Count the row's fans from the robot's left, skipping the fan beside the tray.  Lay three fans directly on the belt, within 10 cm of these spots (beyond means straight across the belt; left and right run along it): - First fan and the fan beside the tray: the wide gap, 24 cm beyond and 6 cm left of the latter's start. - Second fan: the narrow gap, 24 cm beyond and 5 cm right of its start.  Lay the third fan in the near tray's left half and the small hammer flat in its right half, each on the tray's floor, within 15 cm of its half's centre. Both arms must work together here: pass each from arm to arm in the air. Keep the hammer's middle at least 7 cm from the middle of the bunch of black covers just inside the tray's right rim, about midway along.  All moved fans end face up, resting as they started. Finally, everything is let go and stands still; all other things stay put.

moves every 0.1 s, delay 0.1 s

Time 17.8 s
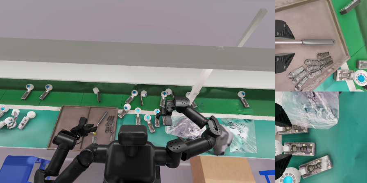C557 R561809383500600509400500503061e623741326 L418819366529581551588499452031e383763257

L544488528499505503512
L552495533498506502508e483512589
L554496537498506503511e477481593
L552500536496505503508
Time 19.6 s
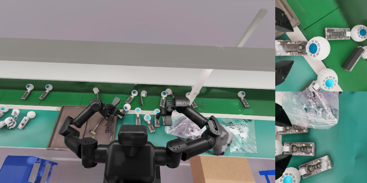C557 R561809383500600509400500503061e623741326 L472821403528589536579500439064e391771335

L516519511e509499510
L513520508499502500500e504496508
L507520506
L504518503
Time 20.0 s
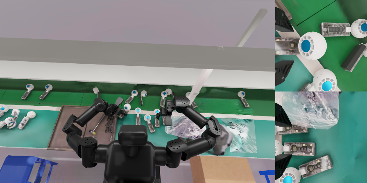C557 R561809383500600509400500503061e623741326 L476829407528589536578500438064e395771338

L503516499
L501513498
L502509497
L502505498e496496500
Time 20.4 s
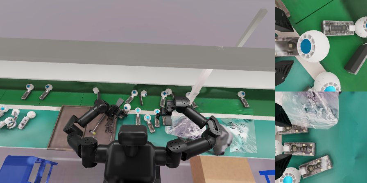C557 R561809383500600509400500503061e623741326 L477834408528589535578501437064e396773338

L502502498e496495501
hold
hold
hold
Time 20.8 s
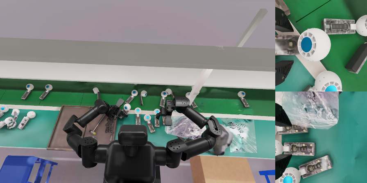C557 R561809383500600509400500503061e623741326 L478835407528589535578500437064e395772338

L500500500500500500464
L500500500500500500464
L500499500500500500472
L500499500500500500484
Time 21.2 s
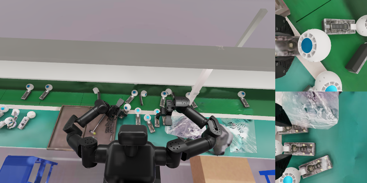C557 R561809383500600509400500503061e623741326 L478835407528589535578500437044e395772338

L500492500501500500484
L500485500501500500484
L502473501
L502463504
